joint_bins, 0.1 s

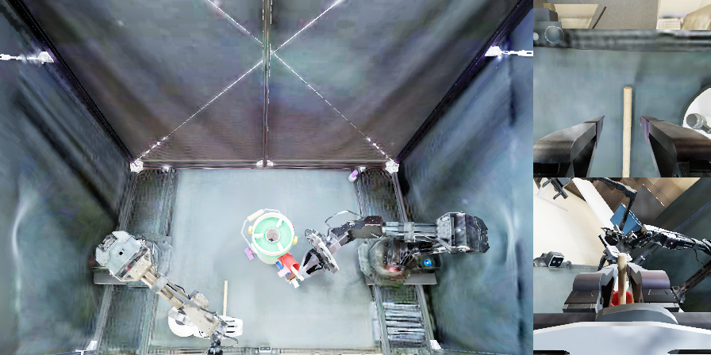R joints -14 -23 55 107 54 10, -92 -111 267, -62 77 -12, 50 51 69, 10. L joints -36 14 14 0 59 52, -236 145 73, -3 -3 -100, -2 100 -3, 34. Camera -248 10 1228, 45 -1 -89, 0 -100 1

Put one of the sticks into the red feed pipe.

127 130 128 129 130 126 0 128 128 127 128 129 128 141
